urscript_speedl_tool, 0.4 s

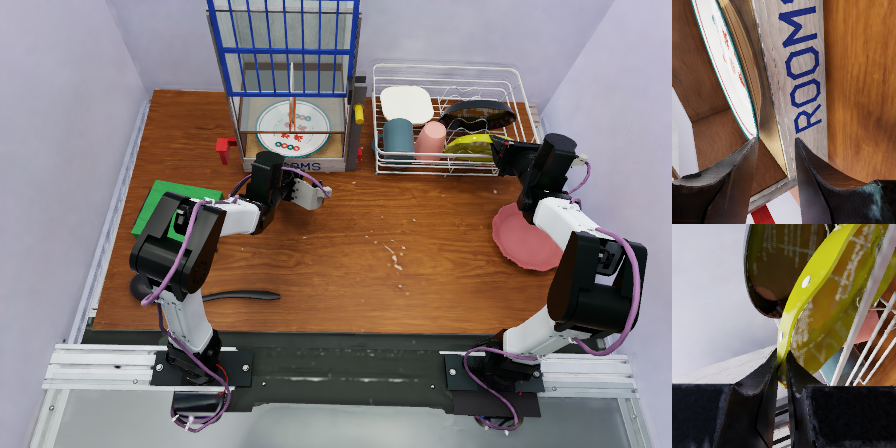R 400 746 642, 1 34 94, -3 94 -34, 4. L -107 859 638, 25 49 83, -16 87 -47, 29. Camera 934, 4 87 48, 100 -5 0

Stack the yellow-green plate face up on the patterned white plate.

speedl(in_tool([-0.009, -0.169, -0.104, -0.03, -0.03, -0.09]), a=5) # right
rq_move(255) # right
speedl(in_tool([0.038, 0.056, -0.130, -0.32, 0.16, 0.15]), a=5) # left
rq_move(167) # left
